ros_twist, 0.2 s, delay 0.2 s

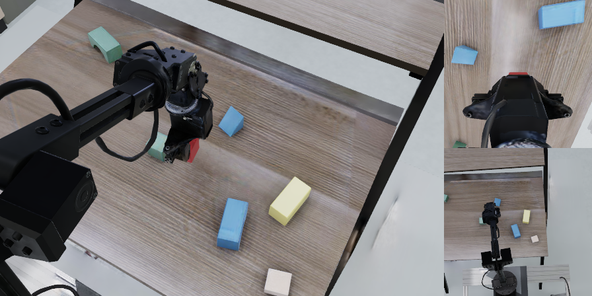R 294 45 72, 1 0 -100, -99 -13 -1, 29. Camera 25 -164 592, 47 26 -85, 49 -87 0

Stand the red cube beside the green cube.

twist: {linear: {x: 0.001, y: 0.019, z: -0.060}, angular: {x: 0.00, y: 0.07, z: -0.23}}
gripper: {position: 0.023}
